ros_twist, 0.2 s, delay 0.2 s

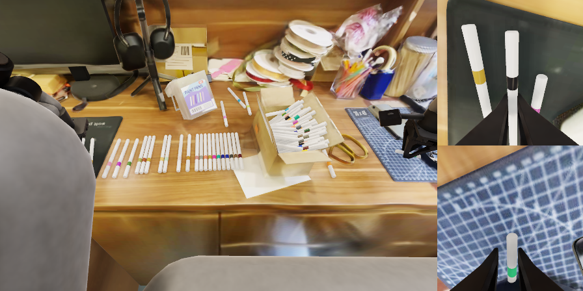R 461 -444 15, -1 1 -100, 93 -37 -2, 19. L 445 432 17, -2 0 -100, -29 96 1, 8. Base. Camera 65 59 441, 70 1 -71, 1 -100 0

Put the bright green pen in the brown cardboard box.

right_twist: {linear: {x: 0.005, y: 0.000, z: -0.001}, angular: {x: 0.00, y: -0.02, z: 0.01}}
right_gripper: {position: 0.019}
left_twist: {linear: {x: -0.002, y: 0.003, z: -0.003}, angular: {x: 0.01, y: 0.00, z: -0.01}}
left_gripper: {position: 0.000}
cmd_vel: {linear: {x: 0.000, y: 0.000}, angular: {z: 0.00}}
